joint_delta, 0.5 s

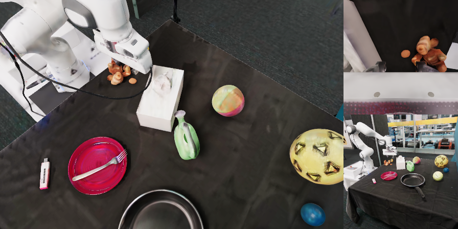R joints 12 -35 5 -161 4 128 -40, 323 97 128, 0 0 -100, -99 -16 0, 55. Camera 767 -169 716, -31 34 -89, 75 66 -1

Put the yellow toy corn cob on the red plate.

R581483557490543492536501
